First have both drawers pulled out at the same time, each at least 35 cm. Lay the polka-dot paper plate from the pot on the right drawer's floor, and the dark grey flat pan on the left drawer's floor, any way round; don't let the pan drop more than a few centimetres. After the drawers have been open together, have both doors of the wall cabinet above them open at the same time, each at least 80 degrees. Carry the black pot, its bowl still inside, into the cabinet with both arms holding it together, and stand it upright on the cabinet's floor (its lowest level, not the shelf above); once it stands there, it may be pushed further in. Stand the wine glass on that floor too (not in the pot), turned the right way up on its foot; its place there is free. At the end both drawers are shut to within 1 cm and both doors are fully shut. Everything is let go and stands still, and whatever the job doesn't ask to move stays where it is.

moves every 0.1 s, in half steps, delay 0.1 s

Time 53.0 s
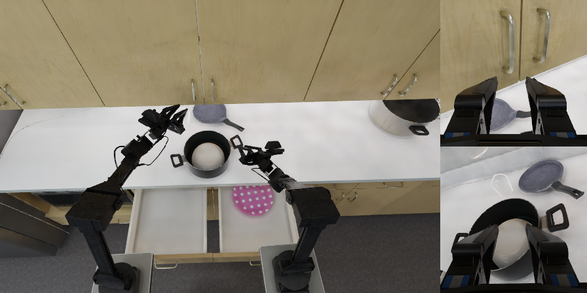C557 R522726403449527582584539539034 L464691423556501583583500444034

R472426538522492493500
R474424538524492494500
R469414544527492492500
R463404550531490490500
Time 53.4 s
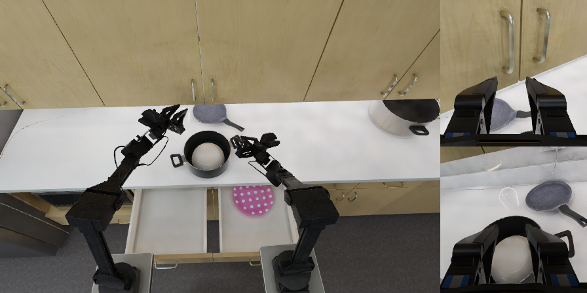C557 R518717409446520582583528548034 L464691423556501583583500444034

R468424536522492493500
R470426534522492493500
R467418542527492492500
R463414546529492492500
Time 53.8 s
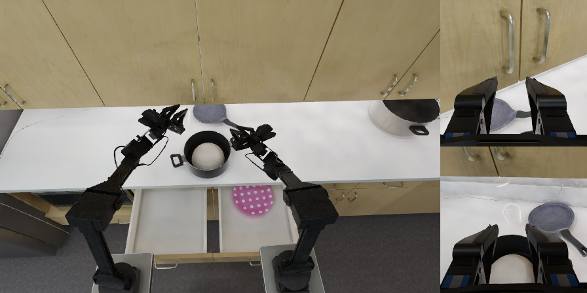C557 R514706414443513581582517555034 L464691423556501583583500444034

R470434536520494495500
R474444530516494495500
R476446531516496495500
R476448529516496497500
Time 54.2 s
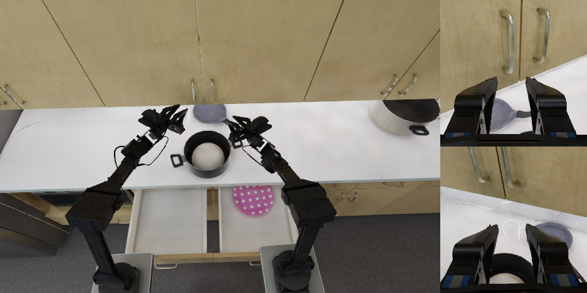C557 R511700418441509581581509558034 L464691423556501583583500444034

R478454525514496499500
R483456521512496499500
R483460519512498499500
R485462517510498499500
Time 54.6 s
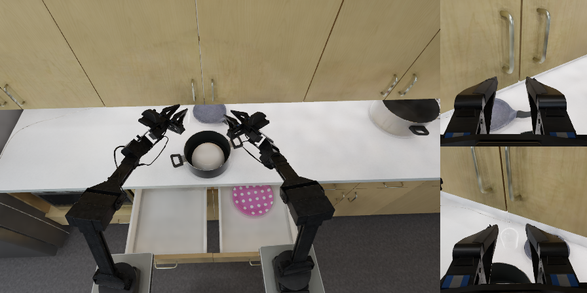C557 R509696421440506580580503560034 L464691423556501583583500444034

R483464515510498501500
R485464515510498501500
R485464515510498501500
R487466513508498503500
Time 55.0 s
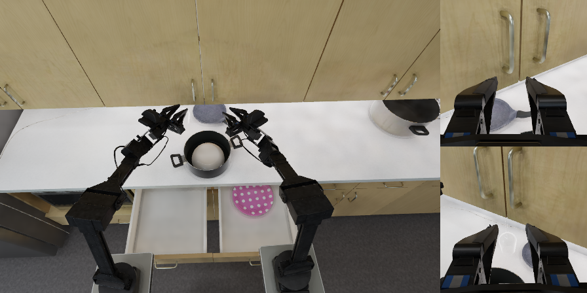C557 R508694422439504579579500561034 L464691423556501583583500444034

R489472509506498502500
R491476509
R492476507
R492476507
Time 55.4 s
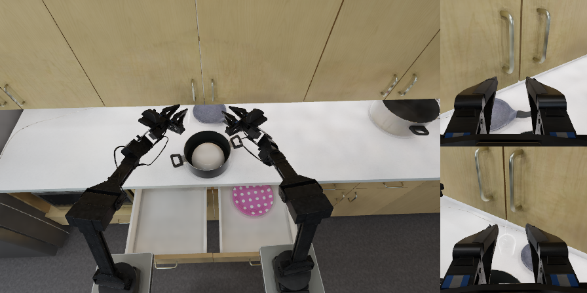C557 R507693423439504579579499561034 L464691423556501583583500444034

R494474508
R492482505
R496488504
R498496502
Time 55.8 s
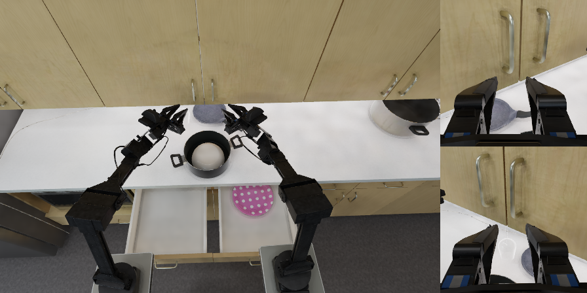C557 R506690423439502579579499561034 L464691423556501583583500444034

hold
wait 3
R483496523500502500494 L517494523500500500494
R465490546500502500494 L533490546500500500494
R455488553 L544496557
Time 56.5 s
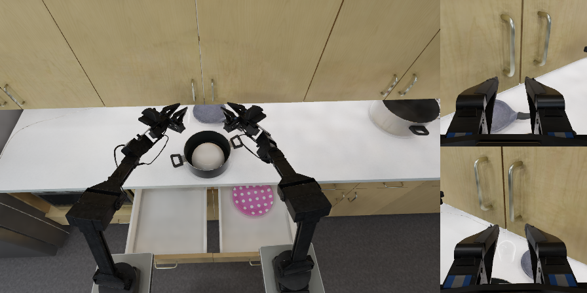C557 R504690427439501580580500561029 L465688426556500583583500444029

R463490540 L537506544
R474494534 L530510538
R478494533 L522510535
R480496529 L520512531
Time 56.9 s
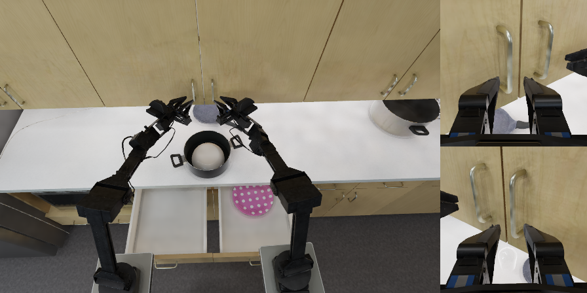C557 R498689435439501579579500561028 L470688433556500583583500444029

R485498519 L516514525
R487494515 L515514521
R489492513 L515510521
R487496513 L513512521
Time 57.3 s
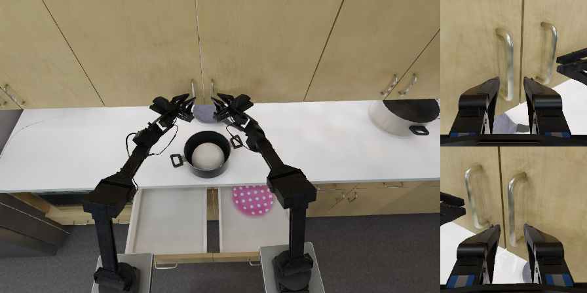C557 R495689438439502579579500561028 L473688436556501583583500444029

R489494513 L513510519
R487494511 L513510517
R489494511 L513510519
R492494507 L511508515
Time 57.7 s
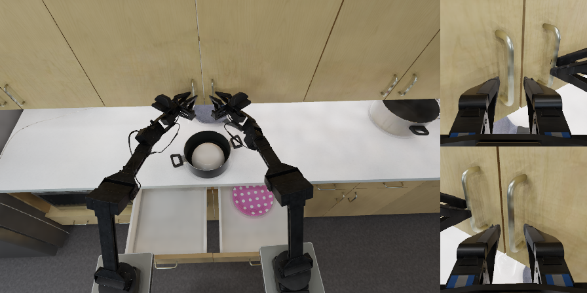C557 R493689441439502579579500561028 L474688439556501583583500444029

R496494504 L509510511
R498492502 L506512506
R500494500 L504510506
R500494498 L504510504
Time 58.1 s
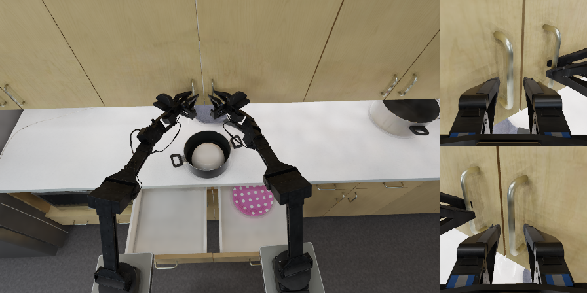C557 R493689441439502579579500561028 L475688439556501583583500444029

R500494498 L504510506
R502494500 L504508504
R500494498 L504504502
R500492498
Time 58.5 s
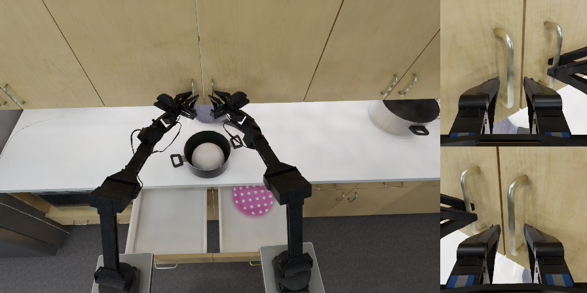C557 R493689441439502579579500561028 L475689440556501583583500444029

R500494498
R500492498
R500492498
R500494498
R500494498
R500494498500500500472 L500500500500500500472
R500492498500500500472 L500500500500500500472
R500494500500500500486 L498500500500500500486
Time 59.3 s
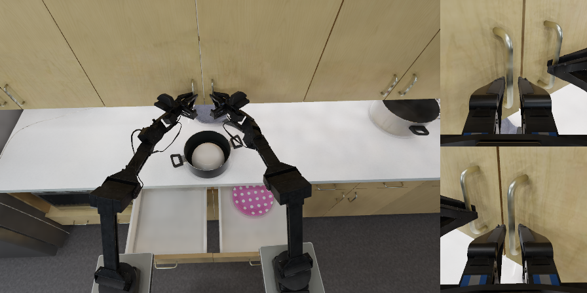C557 R493689441439502579579499561008 L475689440556501583583500444007

R502492500502500500493 L502500498500502500494
R500494500502500500493 L504500498500502500494
R500496500500500500493 L502498498500502500494
R500496500
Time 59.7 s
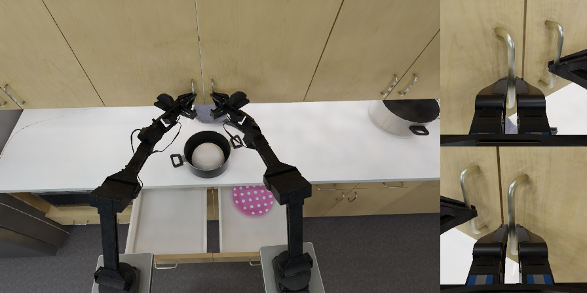C557 R493689441439503579579499561008 L475689440556501583583500444007

R502496500
R500494500
R500494500
R502494500
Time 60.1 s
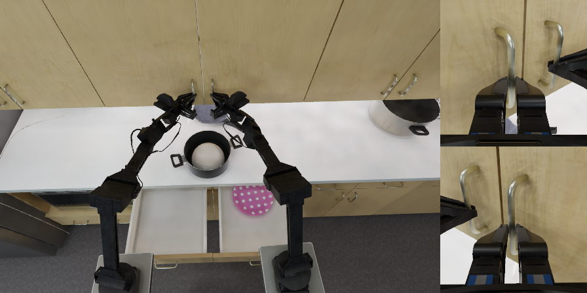C557 R493690441439503579579500561008 L475689440557501582582500443007

R500496500
R500494500
R500496500
R500494498
hold
R500496500
R501496478502496502493 L499498478502502500494
R505498456502494500493 L497498456502504500494
R510496433500492502493 L494500432500508500494
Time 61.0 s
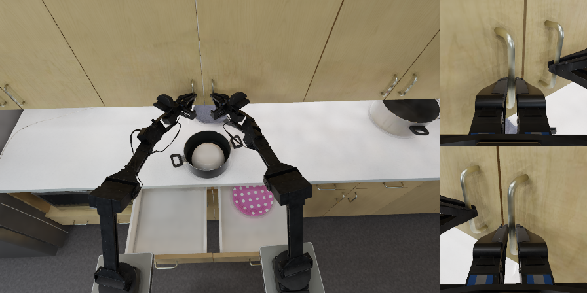C557 R493689437438502578578499562008 L474689436558500581581500442007

R515496419500490502493 L489500417498508500494
R512496439500492502493 L490500435498506500494
R514496437502492502493 L488500433498508500494
R519496429502492502493 L483498425500508500494
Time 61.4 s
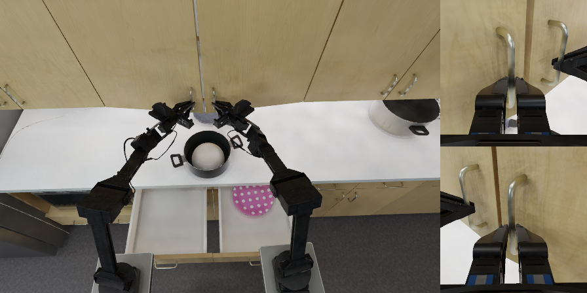C557 R495689427434503575575500566008 L473689426562500579579500438007

R520494435502492502493 L484498431500508500494
R522498433500492502493 L481500429500508500494
R527496428500490502493 L475500422498508500494
R529494426502490502493 L473498420500508500494
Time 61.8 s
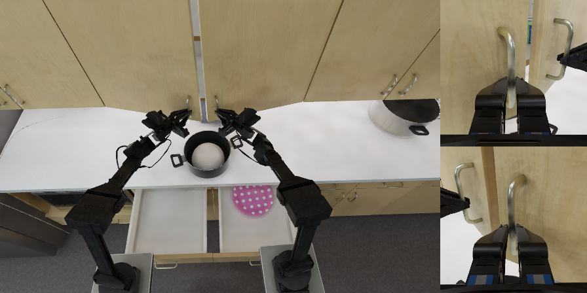C557 R498689415430503572572499570008 L470689414566500575575500434007

R533496426502490502493 L469498420500508502493
R537498424500490502493 L467498420500510500493
R535494424500490504493 L465498422500510500494
R539494426502490504493 L461498421500510500494
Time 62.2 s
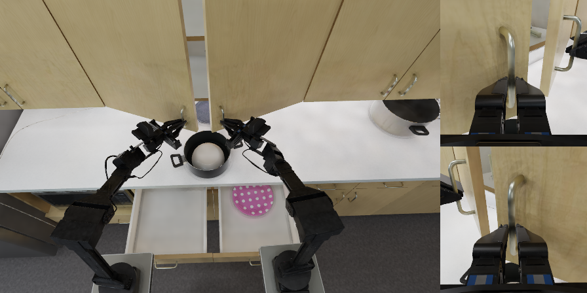C557 R504689402426504568568499574008 L465689401570501571571500430007

R543494427502490504493 L455498421500508500494
R543494431502490504493 L457498425500508500494
R544496433500490504493 L455496427500508500494
R548496433500490504493 L451496427500510500494
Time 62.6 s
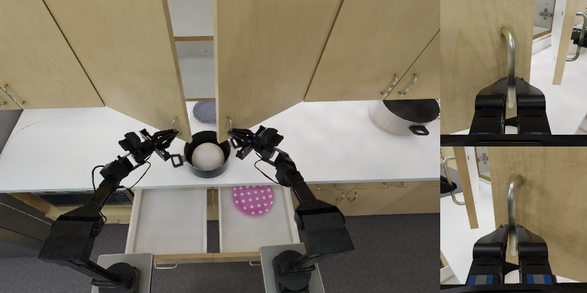C557 R512689390423504563563499577008 L458689389574501567567500426007

R542496441500492504493 L454498435500508500494
R546494443502496506493 L452498437
R550496443502498506493 L448498435
R539496456500500506493 L457498451500498498494
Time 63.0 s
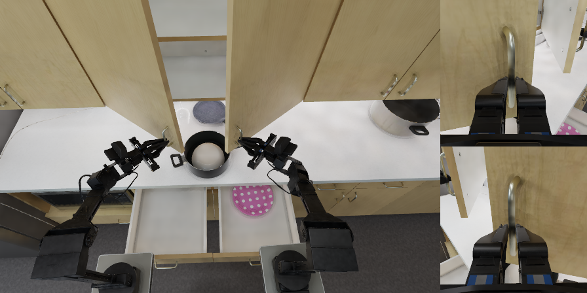C557 R521689379421504561561499579008 L450689378577502564564500423007

R541496459 L455496453
R545496455500502506493 L449496449500494498494
R553496451501504508493 L442498442500494498494
R553496451501504508493 L439496444500492498494
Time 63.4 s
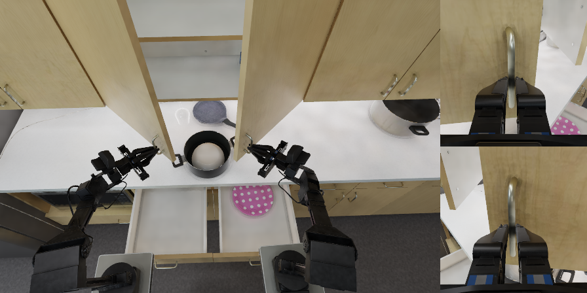C557 R529689371422504563563499578008 L441689370575502566566500425007

R553498457501504508493 L443496450502494496494
R551498461500502506493 L445498454502494496494
R548498463500502506493 L445498458502494496494
R548498463501502508493 L447496459502494498494
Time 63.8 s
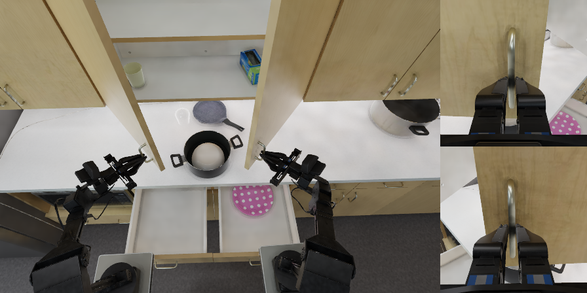C557 R540688364425505566566498575008 L430689362573501569569500427007

R546500469501504508493 L446498463500494498494
R544500471501504508493 L448498465500492498494
R542502473499504508493 L450500467500492496494
R544502473499502510493 L452498469502492496494
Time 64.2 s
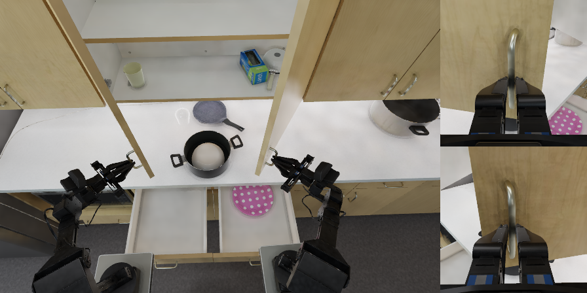C557 R550688359428505569569498572008 L421689357570502572572500430007

R542502475499502510493 L452498471502492496494
R542502477501504510493 L452500471500492496494
R541502479501504510493 L452500473502490498494
R539502478501504510493 L453500475502490498494
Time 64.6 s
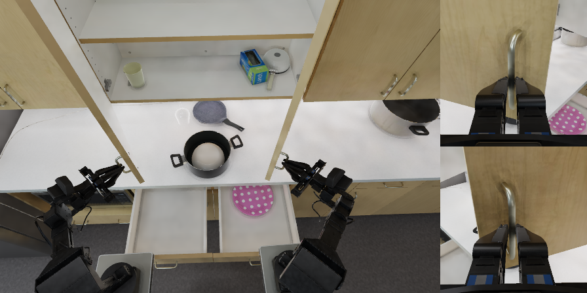C557 R557688356431504573572498569008 L414688353567502574574500433007

R539504480501506510493 L453500477502488496494
R539504480501504510493 L453500475502488496494
R541504481501504510493 L451500477502488496494
R500500500500500500493 L500500500500500500494
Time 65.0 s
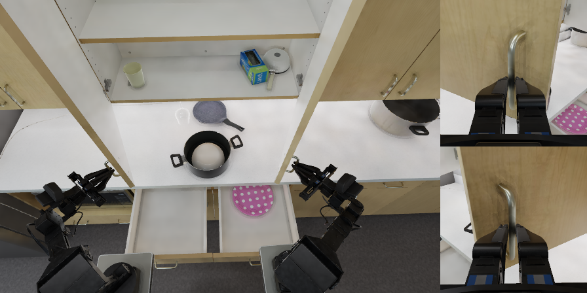C557 R564687354436505577577497564008 L406688350561501579579500439007

R500500500500500500493 L500500500500500500494
R482500505
R486500503502496504492 L496500498
R486500503502494506492 L496500498
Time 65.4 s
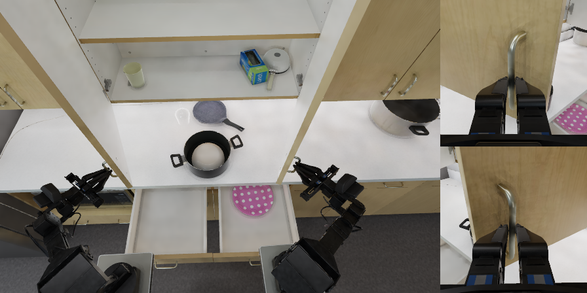C557 R564687354438508578578495562008 L406688351562502579579500438007

R490502501501496508492 L494500498
R492500501503496508492 L496500498
R492500501503494508492 L494500498
R502502496503496512492 L480500493502496498494
R514502493505496516492 L469502488502492498494
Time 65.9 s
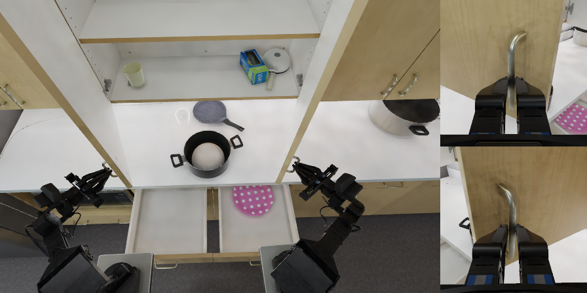C557 R564687354438508578578495562008 L405688350561502579579500439007

R527504490505496518492 L459502483502490496494
R533504484505496520492 L455504481502490496494
R535506486505498520492 L455504481504492496494
R535506486503500518492 L459504481502492496494
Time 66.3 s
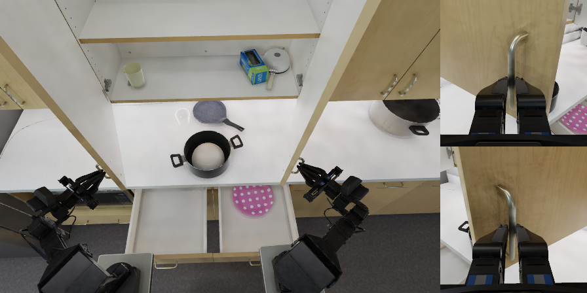C557 R569687353439503579579497561008 L400688349557501582582500443007

R535506486503500514493 L457504483502490496494
R539506486501502512493 L455504483502490496494
R541508487501506512493 L453504483502490496494
R545508489501508512493 L449504485502488496494
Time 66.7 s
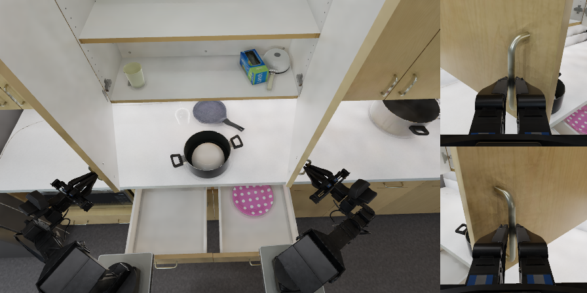C557 R574687352441502581581498559008 L394688347554501584584500446007

R547508489501508510493 L447504485502486498494
R549508489501508510493 L445506484500484498494
R553508491501510512493 L443504486502484498494
R557508492501512512493 L441504486502482498494
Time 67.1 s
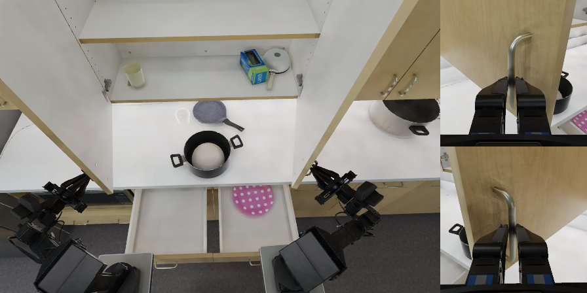C557 R580687351445502583583499555008 L388688346550500587587500450007

R547510493501510510493 L453504489502486498494
R547508493503510510493 L455504489502486498494
R546508495503510510493 L453506489500486498494
R548510495503512510493 L451506489500484498494
